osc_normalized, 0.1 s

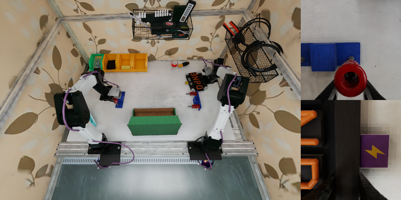R 490 -405 28, 34 6 -94, 17 -99 0, 24. L 308 276 102, -1 -27 -96, -100 9 -2, 28. Camera -114 -4 840, 49 3 -87, 0 -100 -4

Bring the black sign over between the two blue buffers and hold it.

[0.000, 0.000, 0.000, 0.000, 0.000, 0.000, 1.00, 0.000, 0.009, -0.005, -0.069, 0.015, 0.030, 1.00]
